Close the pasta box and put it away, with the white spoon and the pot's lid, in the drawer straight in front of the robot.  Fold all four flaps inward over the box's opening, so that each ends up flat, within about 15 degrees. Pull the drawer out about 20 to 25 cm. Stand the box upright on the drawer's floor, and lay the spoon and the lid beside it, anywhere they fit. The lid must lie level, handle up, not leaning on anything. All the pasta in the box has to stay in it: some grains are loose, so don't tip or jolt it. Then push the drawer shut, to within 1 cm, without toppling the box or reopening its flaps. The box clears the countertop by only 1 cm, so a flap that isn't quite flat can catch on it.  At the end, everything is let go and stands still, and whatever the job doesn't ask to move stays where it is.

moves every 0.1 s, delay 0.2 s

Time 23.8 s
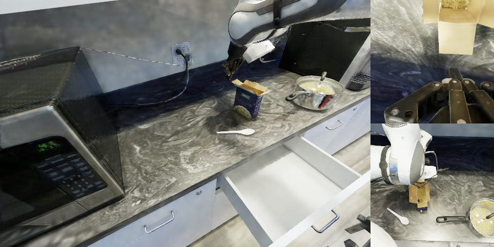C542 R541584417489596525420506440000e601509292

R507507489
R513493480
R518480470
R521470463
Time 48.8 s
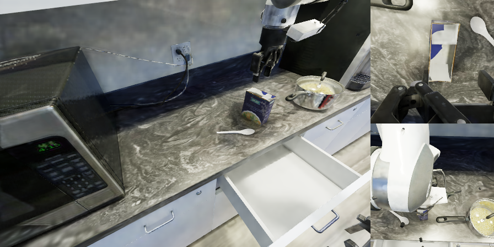C542 R563569382497600500420497440071e613482273

R502502512501502497500
R502503511501502497500
R502503511501502497500
R502503511501502497500
R502503511501502497500
R502503511501502497500
R502502511501502497500
R503502509500502497500
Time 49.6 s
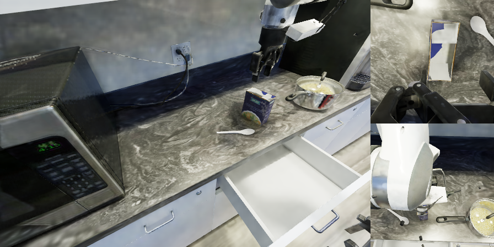C542 R563569383497600500420498441071e612482274

R503501506
R503500504
R503499502
R503498501
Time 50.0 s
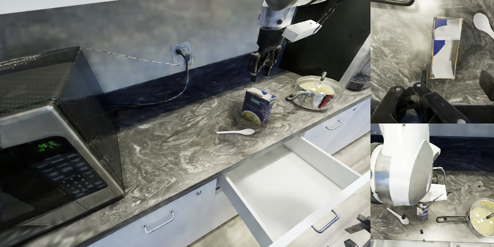C542 R563570384498600500419498442071e611484276

R502498501
R503498501
R503499501
R503499501
R503499501
R503499501
R507506495
R511513489
R511523487501501499500
R510530487
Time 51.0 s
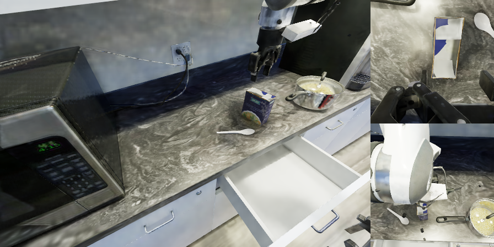C542 R564571384499600499419499442071e611484276

R508533489
R505533490
R503533492
R500534494
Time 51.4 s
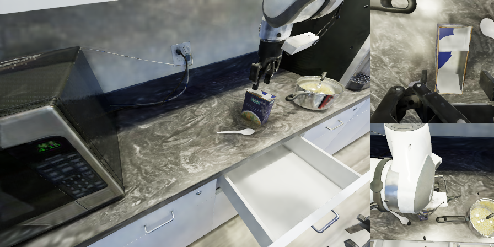C542 R566580383500600499418499443071e611484276

R498529495
R497524496
R497515496
R497507496
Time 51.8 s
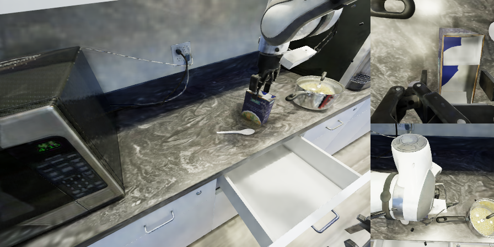C542 R567589382501600499418500443071e611485277

R497502496501500502460
R496500496501500502460
R496500496501500502460
R496500496501500502460
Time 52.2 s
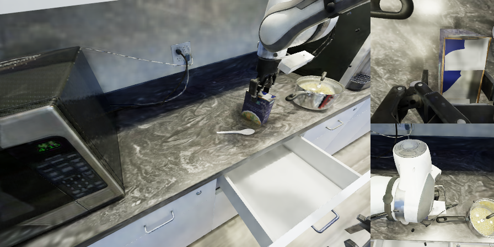C542 R567591382501600499418500443058e610486278

R497500496501500502460
R497500497501500502460
R497500497501500502460
R497500497501500502460
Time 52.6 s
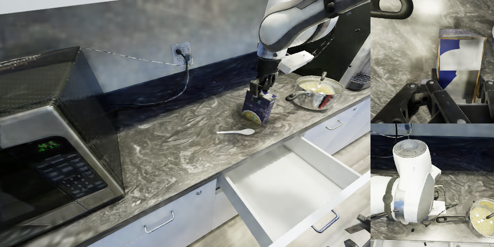C542 R567591382501600499418500443046e610486278

R497500497
R497500497
R497500496
R498500496
R498493496
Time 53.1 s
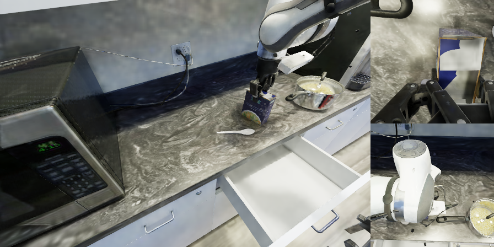C542 R567591382501600500418500443046e610486277

R498486496
R498472496
R499458496
R500451496
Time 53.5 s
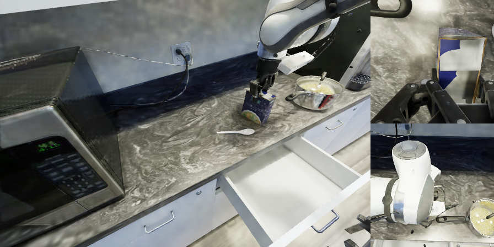C542 R567591382500600500418500443046e610485277

R500450496
R501463496
R502476497
R503487497
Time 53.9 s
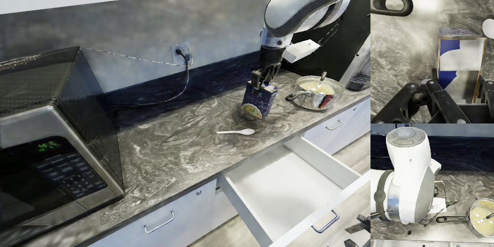C542 R566580382498600501418499443046e612482274

R503492498
R503492498
R503492499
R502492499
R502492499
R503492499
R502492499
R502492499
R502492499
R502492499
R502492499
R502492500
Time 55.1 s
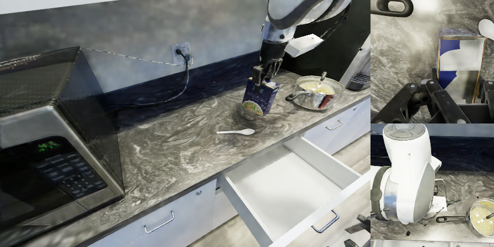C542 R566578381498600501418499443046e613482274

R502493501
R502496501
R503499501
R503500501
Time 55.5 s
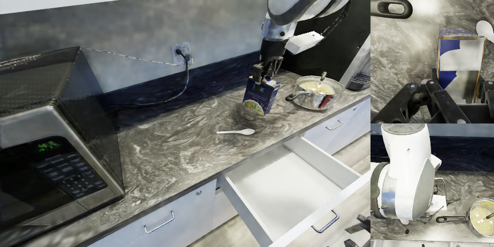C542 R566576381498600499418498443046e613482274

R503501501
R503501501
R502501501
R502501500
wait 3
R499501488
R496501476
R494501462500501499490
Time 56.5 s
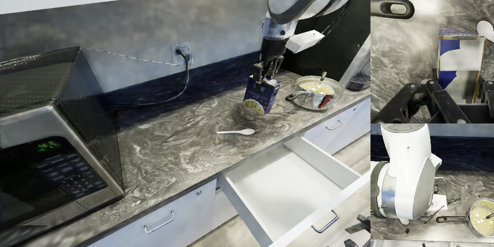C542 R566576381499600500418499443046e613481273

R493499452
R493498449
R494498446502501502490
R495498445502501502490
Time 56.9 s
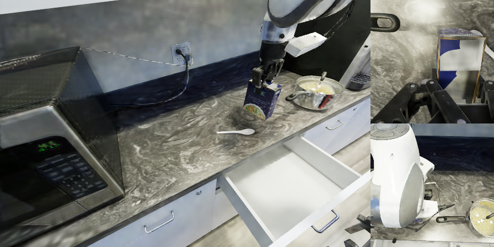C542 R564577372501600498417500444046e613479269

R496499444502501502490
R497499458502501502490
R496500458503501502490
R495500457503501502490
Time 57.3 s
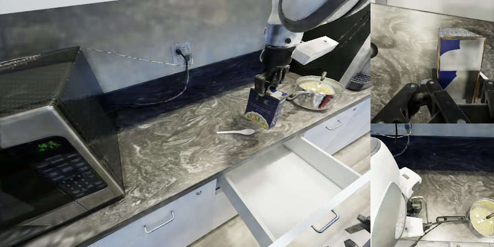C542 R561576357502600498417500445046e618473260

R494500451502501502490
R495499460502500502490
R495498459502500502490
R495498458503501502490
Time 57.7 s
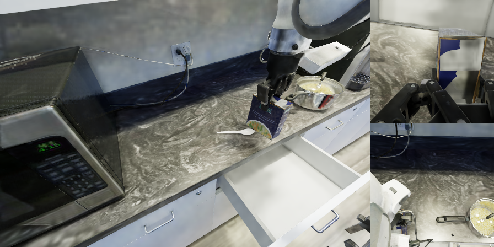C542 R559576345502600498416500446046e622469253

R493499453503501502490
R495499462503501503490
R494501461502501503490
R495504459502501503490
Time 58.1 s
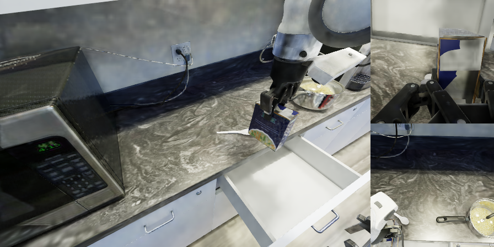C542 R557576333502600498416501446046e626467248

R494507455502501502490
R495505464503500502490
R495510465503500502490
R495515465503501502490
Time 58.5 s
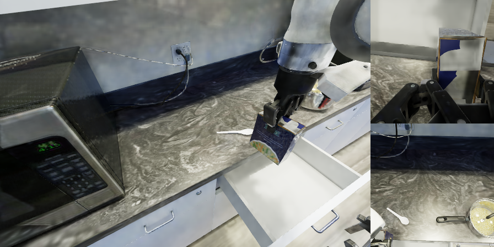C542 R555578322502600498415500447046e629465243

R494521461503501502490
R496517470502501502490
R496522474502500502490
R497528478502500503490
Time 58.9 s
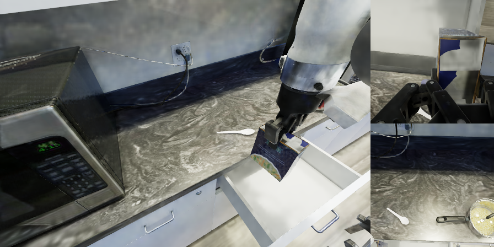C542 R554584312502600498415501448046e630465240

R496535477502501503490
R497528482502501502490
R496533486
R495538491
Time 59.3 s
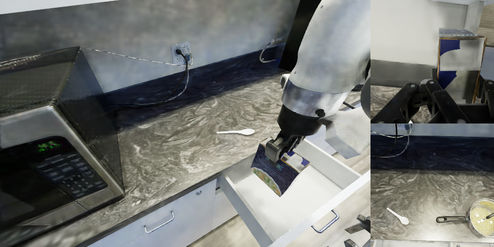C542 R553591306501600499415501448046e630465240

R495545493
R495537495
R495539497
R495541500
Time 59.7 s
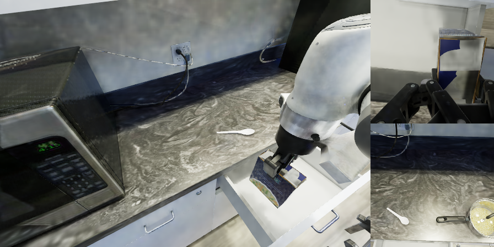C542 R553603303501600499414501448046e625466243

R495546500
R496537500
R496540500
R495539500
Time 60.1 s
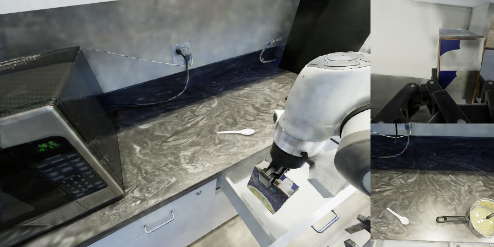C542 R553614302502600500414501448046e618468248

R495535501
R495533500
R495529501
R494521501
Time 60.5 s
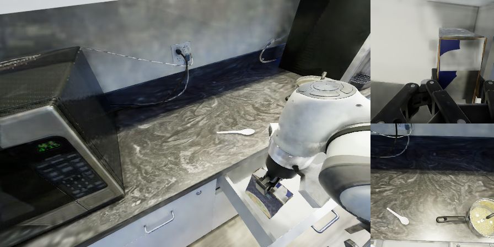C542 R554624302502600500415502448046e612472253

R493518502
R493515502
R493514502
R494513501
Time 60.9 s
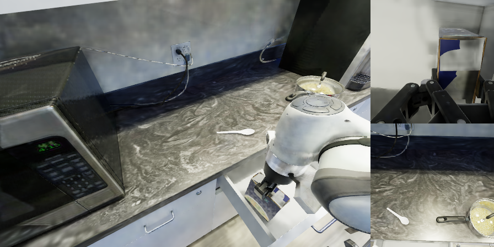C542 R554630302502600500415502448046e607475256

R494510501
R495510501
R495510501500501503490
R495511501500501503490
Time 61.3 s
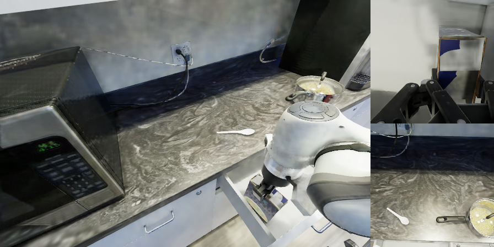C542 R553632302502600500415502448046e605476257

R495510501
R495508501
R495505502
R496503502500502502490
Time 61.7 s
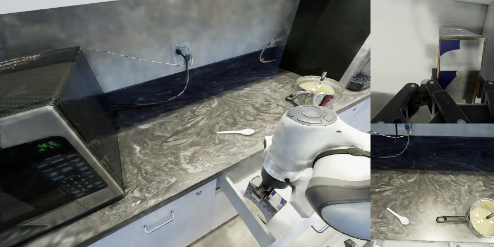C542 R553634302502600500415502447046e604477258

R496502502500502502490
R496502502500502502490
R497502501
R497502501
R497502501
R497502501
R497502501
R497502501
R498502501
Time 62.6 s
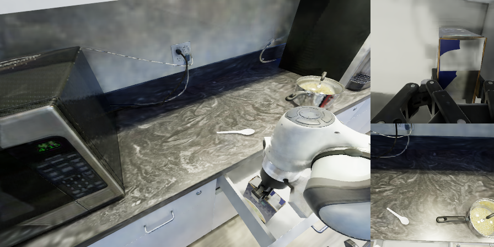C542 R553635302501600501415502448046e603478259

R499501500
hold
hold
hold
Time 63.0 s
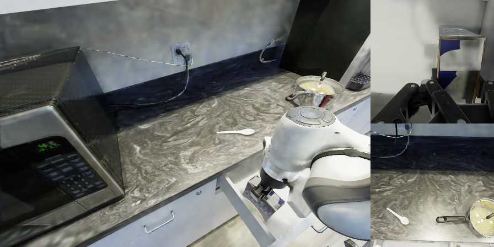C542 R552635302500600501414501449046e603478259

R500501500500499501520
R500501500500499501520
R500501500500499501520
R502502499499499500514
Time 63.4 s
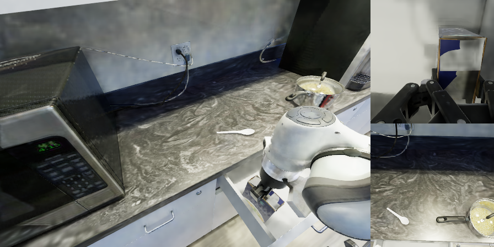C542 R552635303500600501414500449053e603478259

R503502499
R503502499
R503502499
R503502499
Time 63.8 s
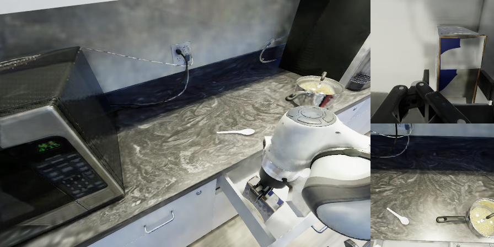C542 R551635303499600501413500450066e603478259

R503502499
R503502499
R502502499
R502501499
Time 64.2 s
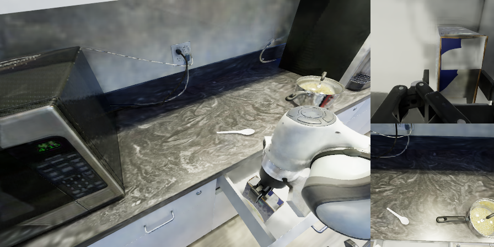C542 R552635303499600500414499449066e603478259

R501487499
R501474499
R502452500
R504432501500501500500
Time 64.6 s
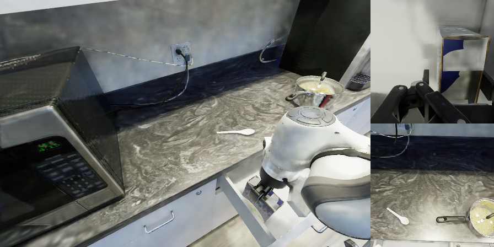C542 R552635303499600500414500449066e605477258

R513419509500504500481
R522415515501507500481
R536423526501511500484
R545433533501514499494
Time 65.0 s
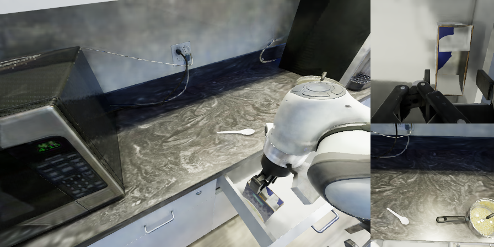C542 R551620305499600499414499450059e612472253

R547451534501515499500
R545464533500514499500
R540473531500513498500
R529482522500509498500
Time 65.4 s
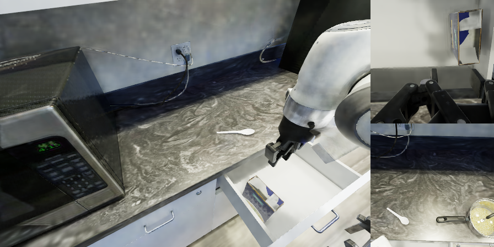C542 R563601317498600500407498463047e626466246

R527483523501509498500
R528481525501510498500
R533479529501511498500
R529480524501510498500
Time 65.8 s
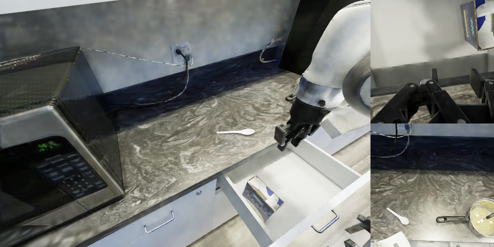C542 R571597325498600499404498472047e630466245

R530480524501510498500
R530479525501511497500
R533477529500512497500
R528481523500510497500
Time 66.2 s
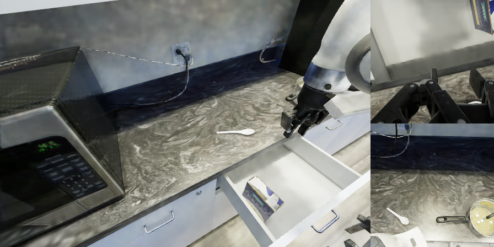C542 R578592333497600500402497481047e632465246

R529481525501511497500
R530481526501511497500
R533480530500513497500
R529483525500511497500
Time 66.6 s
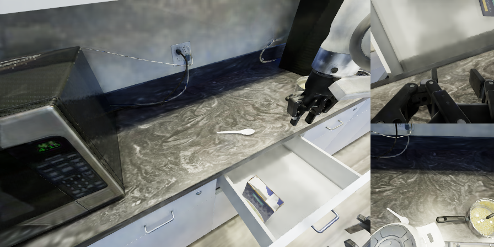C542 R586587341497600500400497491047e633465246

R529484526500511497500
R529485528500512497500
R532484532499513497500
R526488527499511497500
